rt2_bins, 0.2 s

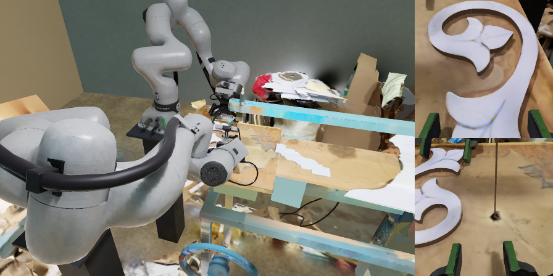R 363 70 43, -9 89 -44, 99 10 1, 39. L 273 283 13, -12 -80 -59, -99 15 0, 78. Camera 533 -734 652, -25 79 -56, 95 30 0

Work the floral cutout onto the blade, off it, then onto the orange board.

0 128 128 129 128 128 128 137 128 128 128 128 128 128 34
